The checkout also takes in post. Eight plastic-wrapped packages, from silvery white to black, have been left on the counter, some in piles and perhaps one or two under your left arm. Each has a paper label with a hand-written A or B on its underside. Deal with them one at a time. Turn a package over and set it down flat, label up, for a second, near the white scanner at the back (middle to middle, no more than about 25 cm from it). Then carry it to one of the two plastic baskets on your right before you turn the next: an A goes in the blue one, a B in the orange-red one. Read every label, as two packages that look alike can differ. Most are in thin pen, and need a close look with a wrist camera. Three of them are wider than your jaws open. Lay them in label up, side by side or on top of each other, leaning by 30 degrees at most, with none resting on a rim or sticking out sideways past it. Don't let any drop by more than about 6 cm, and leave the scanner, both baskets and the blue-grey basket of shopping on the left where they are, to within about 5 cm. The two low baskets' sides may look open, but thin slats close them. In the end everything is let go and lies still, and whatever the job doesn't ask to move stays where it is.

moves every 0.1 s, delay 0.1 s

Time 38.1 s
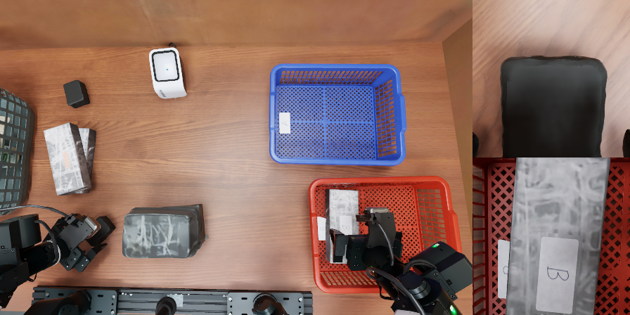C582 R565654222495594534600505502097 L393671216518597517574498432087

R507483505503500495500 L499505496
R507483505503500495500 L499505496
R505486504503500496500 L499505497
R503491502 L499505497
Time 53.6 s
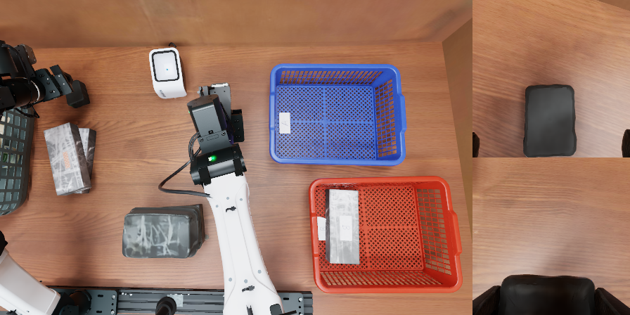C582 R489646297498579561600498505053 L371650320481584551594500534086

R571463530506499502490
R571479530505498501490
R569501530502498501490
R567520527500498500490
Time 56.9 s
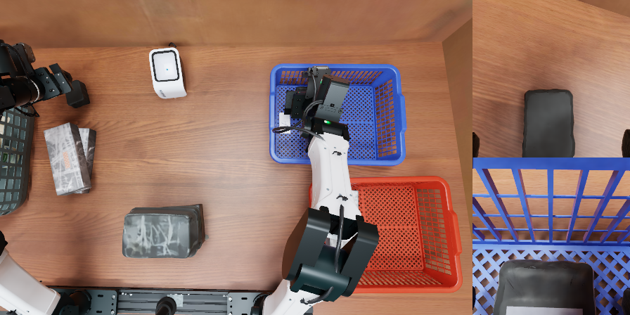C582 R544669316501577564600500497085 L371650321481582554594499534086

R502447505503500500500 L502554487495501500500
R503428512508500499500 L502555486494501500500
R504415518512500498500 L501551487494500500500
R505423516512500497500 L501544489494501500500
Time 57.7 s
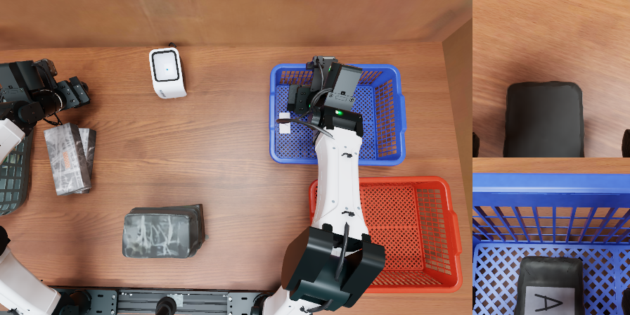C582 R544658315500580560600502498085 L372666321481581555594498534086

R503465508507501498500 L500521489494501500500
R503465508507501498500 L500521489494501500500
R503467508507501498500 L500521490495501500500
R502474506506501499500 L501518491495501500500
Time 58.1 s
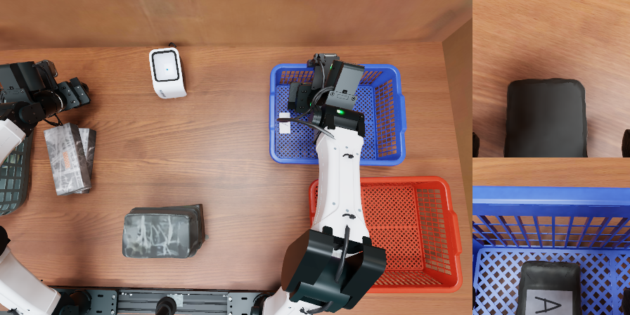C582 R544656315500579562600502498085 L371667321481582555594498534086

R502487503503501499500 L501513494497501501500
L500505497
R501505500
R501505500 L500498501
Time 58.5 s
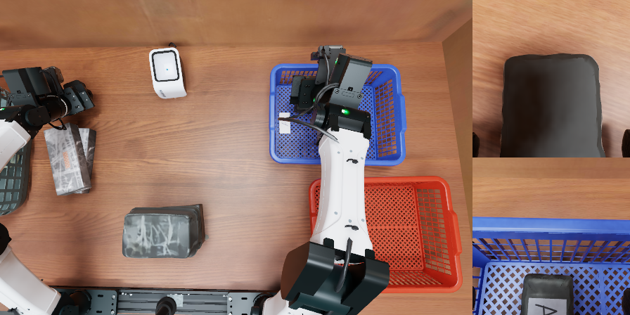C582 R545648317501575566600500498085 L371672318482584551594500533086

R501505500 L501498501
R501505500
R501504500
R501505500
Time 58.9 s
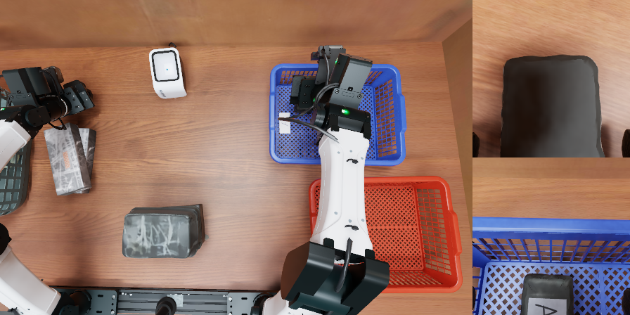C582 R545648317501575566600500498085 L371672318482584551594500533086

R500504500
R500504500
R500504500
R500504500
R500504500
R500504500
R500504500
R500504500
R500504500
R500504500
R500504500 L500499500500499500460
R500504500 L500499500500499500460
R500503500 L500499500500500499460
L499499500500500499460
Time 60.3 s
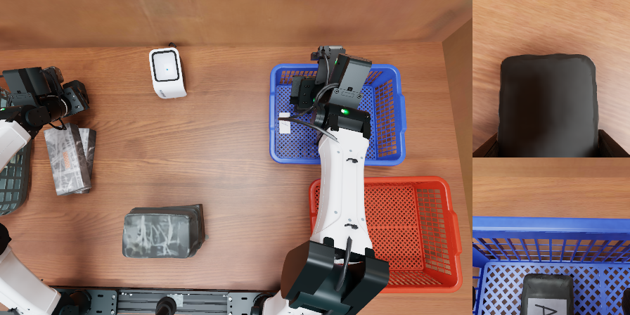C582 R545648317501575566600500498085 L371672318481584551594501533053

L500499501500500499460
L502498501500500499460
R497497498501500502500 L501493501
R495495497502500503500 L501487501
R485486490504501509500 L503474500501500498490
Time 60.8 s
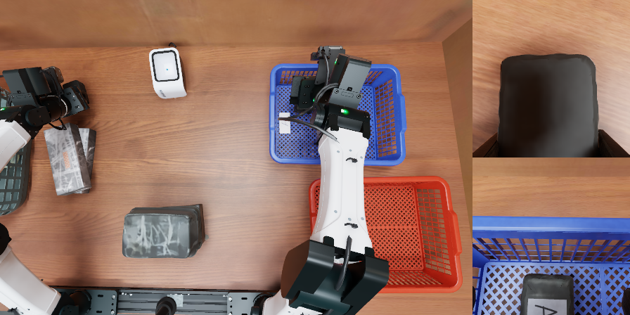C582 R545648317501575566600501497085 L371672318481584551594501533053

R475478481506502515500 L505462500503500498490
R458465470509502524500 L515452497510499492490
R446446465515502531500 L524442496517498486490
R434442460515501539500 L542437485523498476490
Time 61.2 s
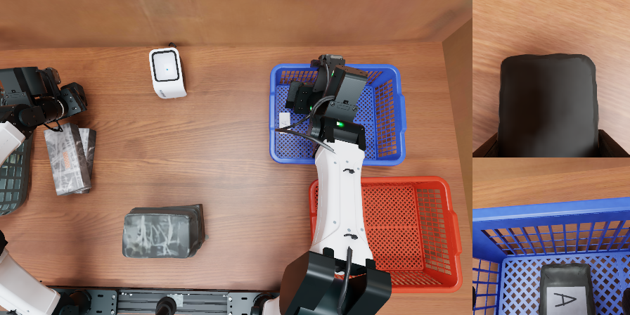C582 R540647313496570571599514492085 L372667315483585550594498535053

R423449455512498544500 L557440476526499468490
R417465450507493548500 L573448466524503459490
R416476447503490551500 L583456461522506453490
R417485444498487551500 L587463458518510449490
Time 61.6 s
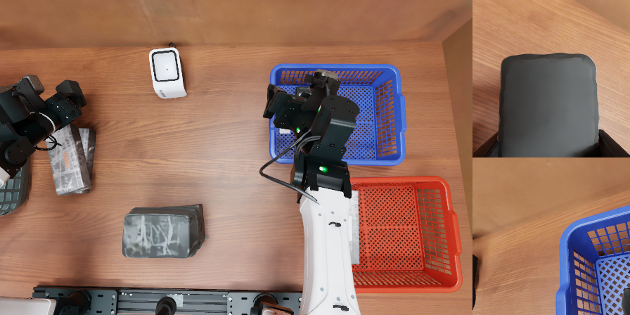C582 R521631303474548584586551498085 L386650307505569572587461531053

R416490441493483551500 L588467454514514447490
R417497439489479549500 L589473451508520447490
R419502438486477547500 L590477448504524448490
R422512438481474542500 L590484446499529451490
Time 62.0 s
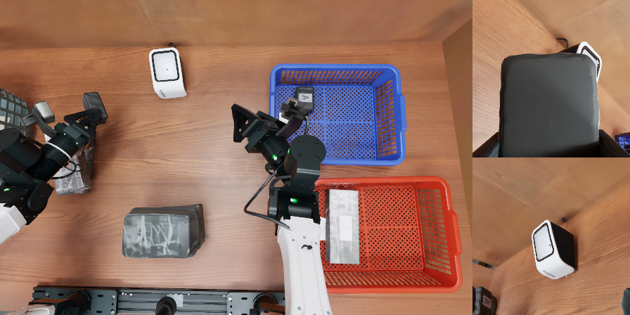C582 R498628290444523580553584512085 L411641293542540581558419510053

R425521438478472538500 L589490444495533454490
R435533445476473531500 L580499448492534461490
R445544450472475525500 L571514451486533468490
R462537461476481517500 L550521462484526479490
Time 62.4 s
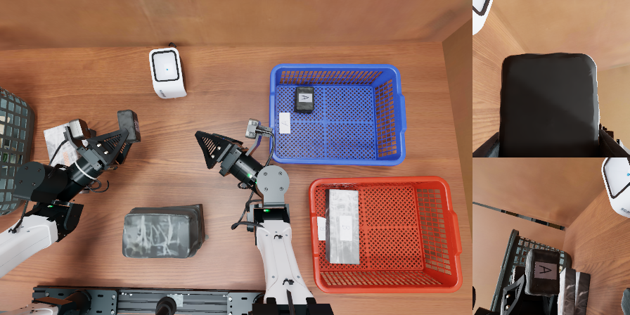C582 R475631277421502562515598516085 L436634279576508565517402492053

R474526469482486511500 L533516472487519486490
R485515478488491506500 L517508483492512492490
R490510482492493503500 L510506489495507496490
R492508484495495501500 L507505492496505498490
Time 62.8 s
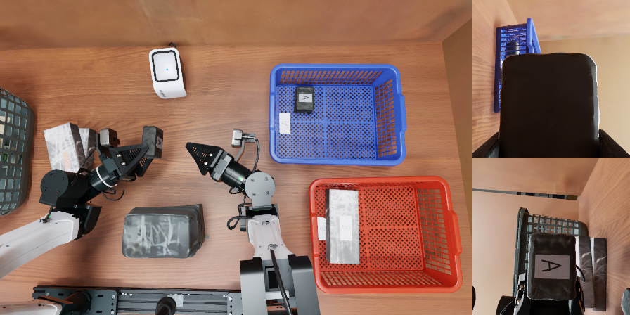C582 R469637272415499553501600503085 L445638272586502551502400500053

R493507485496495500500 L506504493498504499490
R493507485497496500500 L506504493499504500490
R493507485497496499500 L506504494499504500490
R494505489498496499500 L505503495499503500490
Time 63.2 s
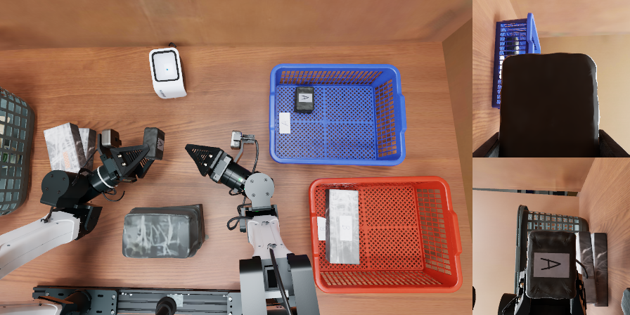C582 R468638271414500551500600500085 L446638271587502549501400503053

R497501494 L503502497
R499498497 L501501498
R500498498
R500498499
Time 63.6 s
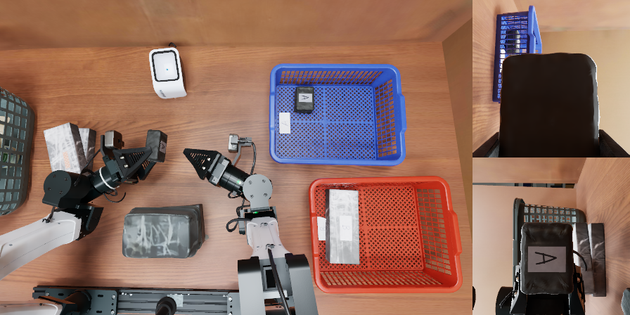C582 R467640269413501549500600497085 L447639270588502547501400504053

R500497500
R500496500
R500496500
R500496500
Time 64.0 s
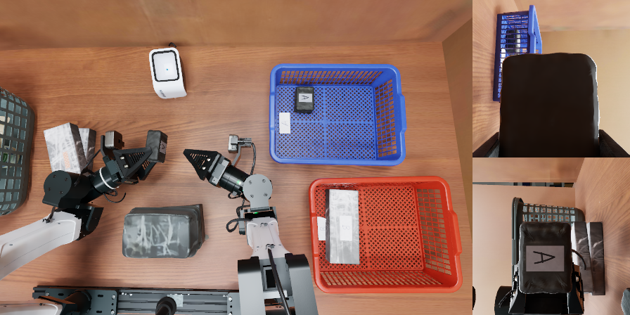C582 R467640268412502548500600497085 L447639269588502547501400504053

R500496500
R500498500
hold
hold
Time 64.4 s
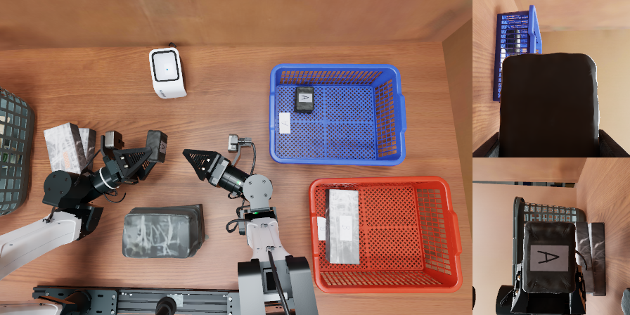C582 R467639268412501548500600498085 L447639269588502547501400504053

hold
R493499504
R485500508
R472499517
R464498528501503501500
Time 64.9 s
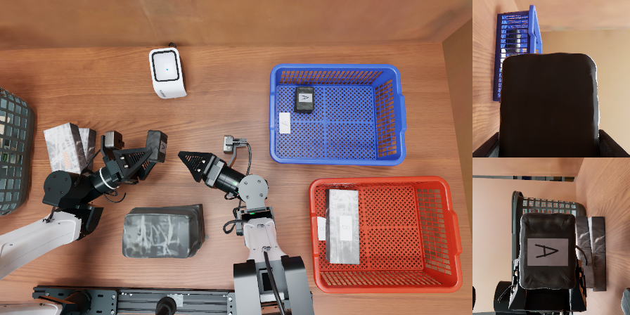C582 R463639267411501545501600498085 L447639269588502547501400504053

R464501532500505501500
R468508532497506500500
R478509528497506500500
R484506526498506501500
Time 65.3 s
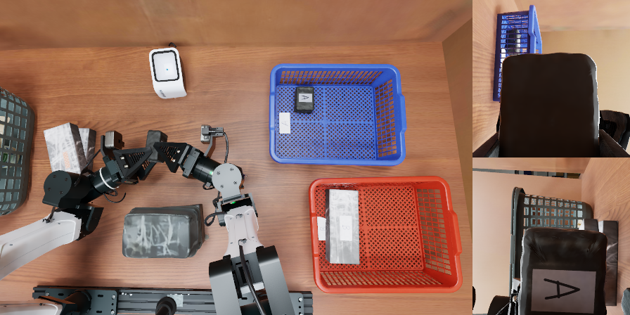C582 R450637273410500544501600501085 L447639269588502547501400504053

R492507520497505501500
R496509516496504500500
R499510514496504500460
R500508513497503501460
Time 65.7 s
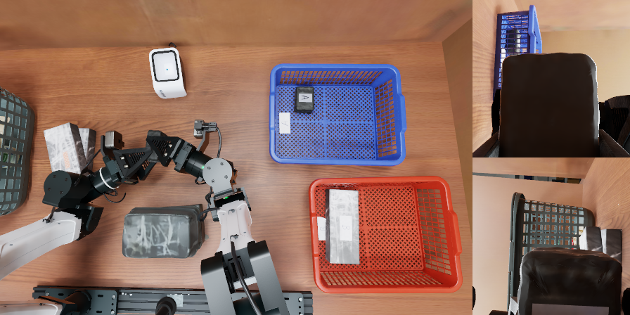C582 R447637276411501546501600501075 L447639269588502547500400503053

R499506511498503501460
R499501511500503502460 L500502501
R500500510500503501460
R500499509500503501460
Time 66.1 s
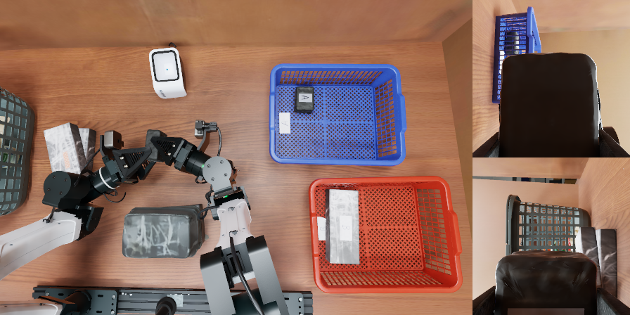C582 R447639277411502546501600498053 L447639270588502548501400502053

R501498508500503501490
R502498508500503500490 L502499498
R502498507500503500490 L502499498
R503498506501503500490 L503499497
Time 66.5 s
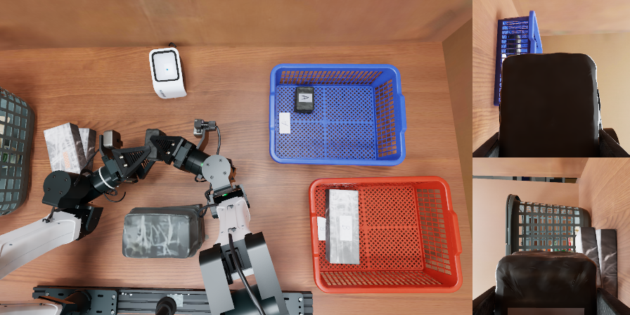C582 R446640277411502545501600498053 L446639270587502549501400503053

R503497506501504500490 L503499497
R503498506501503500490 L503499497
R503498506501503500490 L503499497
R503498506501503500490 L503499497
R503498506501503500490 L503499497500502500534
R503498506501503500490 L503499497500502500534
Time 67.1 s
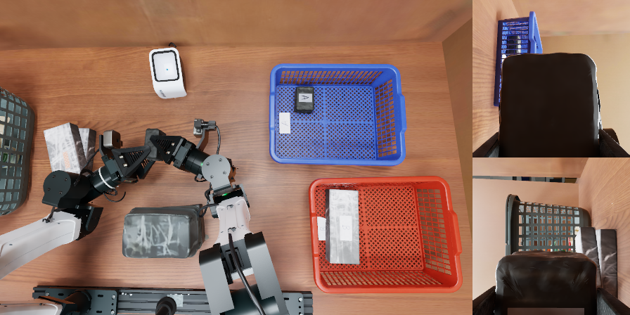C582 R446640278411501546501600498053 L446639270587502549501400503056

R503498504 L503499497500502500526
R500505492498497500490 L500498500
R498506488498495500490 L498498502
R497506487498495500490 L498498502
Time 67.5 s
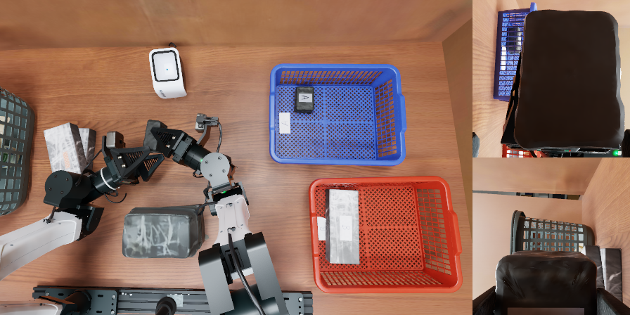C582 R447637282415499552500600501053 L448640269589503546501400504085

R498508488497495499490 L498498502
R499507490497496499490 L492498499
R499505493498496499490 L487498495
R499504495499497498490 L476498487
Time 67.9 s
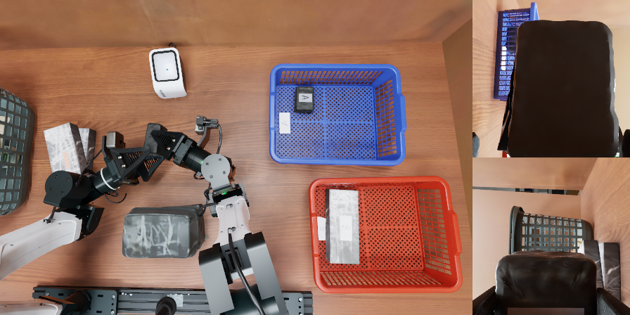C582 R447639280413500550500600499053 L447640268589503546501400505085

R500503498500498496490 L466494482
R504506500501498488490 L467485480503502502500
R507504503505497482490 L475480478503505504500
R511495507513495474490 L486473476503508507500
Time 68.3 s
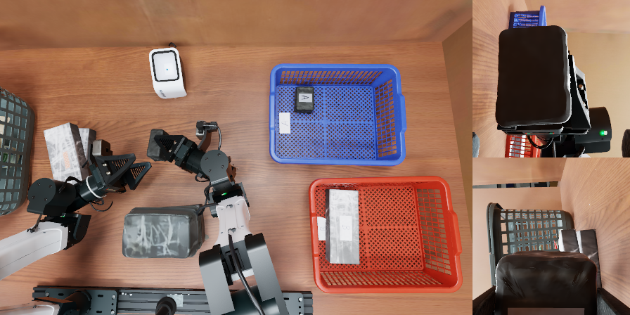C582 R447648278412515546509599486053 L438640264588506547502401510085

R514484514520493469490 L491469476503509509500
R515481518525489464490 L494467475504511511500
R516484523528487459490 L494463479508511512500
R519491527528486455490 L494460482511512513500
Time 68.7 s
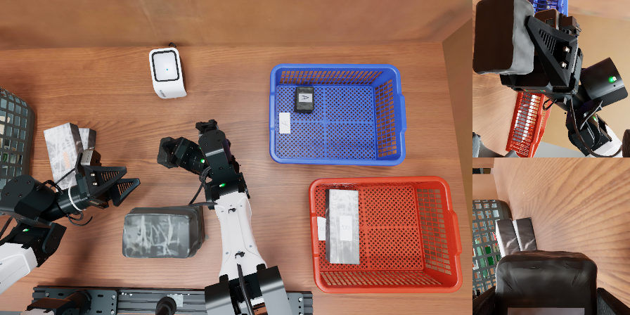C582 R451656275419548534544588480053 L435636254591521536512404525085

R521496529528486452490 L494461483512513513500
R521501530526485450490 L493464482513514514500
R519509527521485449490 L492467482513515515500
R520517525517487451490 L491471477512518517500
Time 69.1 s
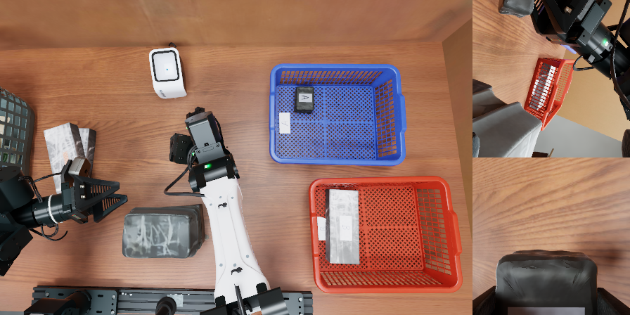C582 R457657278445578531581559498053 L433629244591537521529410532085

R522520523514489453490 L490475474511520519500
R521516521512492461490 L488486472511523523500
R518510520511493467490 L487499469508525526500
R515510517509496476490 L487510476507522523500
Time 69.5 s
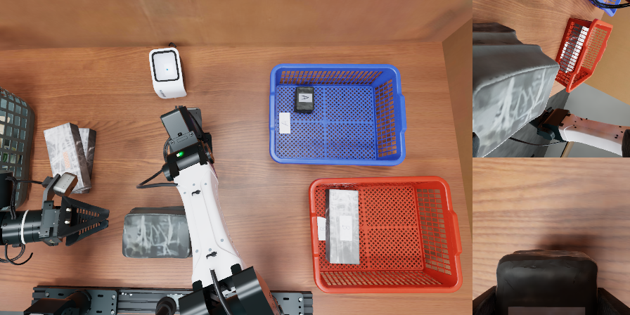C582 R462665280477592530597521511053 L430621231584554499551420530085

R511512515507497482490 L489515482506519519500
R507514512506498488490 L492512493506513513500
R503513512505498492490 L495507499505508508500
R502510509504498494490 L497502504505504504500
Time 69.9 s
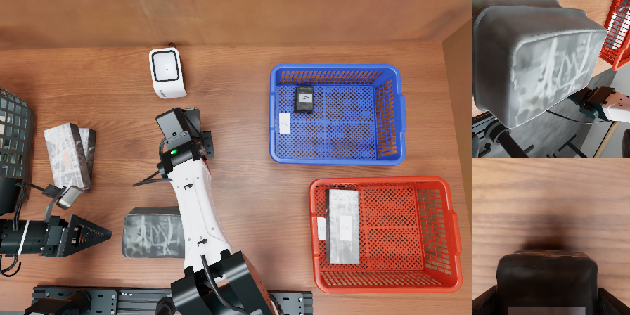C582 R465670282490594532599506514053 L427625223573567486568429520085

R502510505502498495490 L498500504504503502500
R502507503502498495534 L499499504503502501500
R502506502501499495534 L500498504503502501500
R503506501501499495526 L500498503
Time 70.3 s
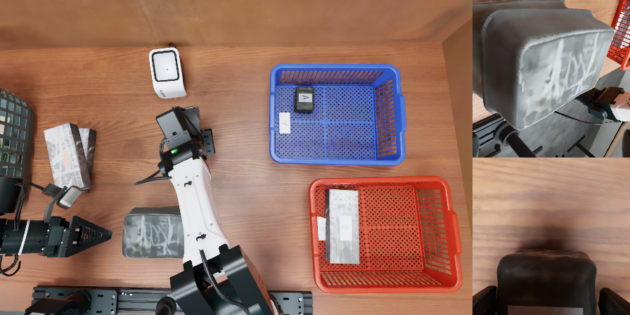C582 R464671284491593535599504515072 L427625223571569486571431515085

R502506501501499495500 L500499502
R502506500501499496500
R502506500501499496500
R502505500500499496500
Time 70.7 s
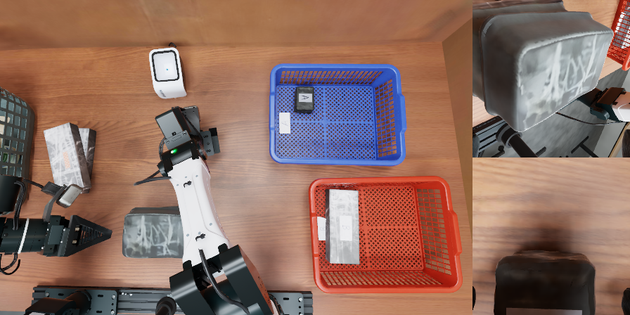C582 R464671285492593536599503515085 L427625224570570487571431514085

R502504499500499497500
R501502500
R500499501
R499498502
